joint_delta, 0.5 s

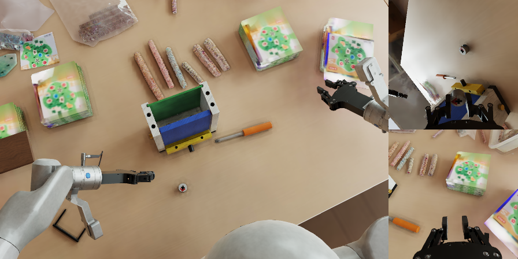R joints 74 107 -108 -115 73 1 10, 388 -389 194, 77 30 -56, 37 -93 0, 23. L joints -73 63 103 -95 85 -44 35, 329 133 134, -11 -77 -62, 46 52 -72, 24. Camera 130 64 1126, 27 -9 -96, -32 -95 0

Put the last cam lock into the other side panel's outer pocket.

R500500500500500500500501 L628350444858379485791476
